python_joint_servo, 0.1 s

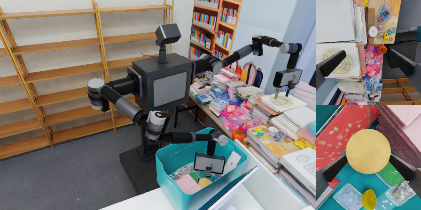R joints -11 108 -15 -57 73 83 122, 539 -3 51, 22 -20 -96, -67 -74 0, 78. L joints -86 14 73 -114 -107 90 -15, 474 619 379, 9 -2 -100, -21 -98 0, 82. Torso joints 530. Base. Camera 943 -555 997, -71 42 -56, 51 86 0
right.servo_j([-0.184, 1.889, -0.267, -0.991, 1.273, 1.452, 2.123])
right.gripper.move(0.078)
left.servo_j([-1.495, 0.245, 1.273, -1.982, -1.861, 1.574, -0.263])
left.gripper.move(0.082)
torso.move(0.530)
base.move(0.000, 0.000, 0.000)

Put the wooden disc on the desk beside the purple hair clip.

right.servo_j([-0.140, 1.870, -0.202, -1.036, 1.278, 1.522, 2.123])
right.gripper.move(0.037)
